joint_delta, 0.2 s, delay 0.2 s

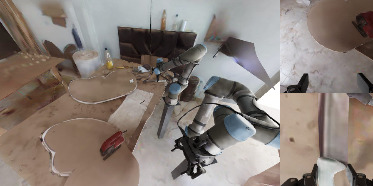R joints -150 -85 -138 -49 90 -42, 53 -666 62, 0 0 -100, -32 -95 0, 53. L joints -45 -54 -110 -85 71 41, 379 371 430, 49 0 -87, 0 -100 0, 88. Camera 580 462 1005, -17 -69 -70, -97 23 0

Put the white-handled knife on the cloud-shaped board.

R552544539418502552460
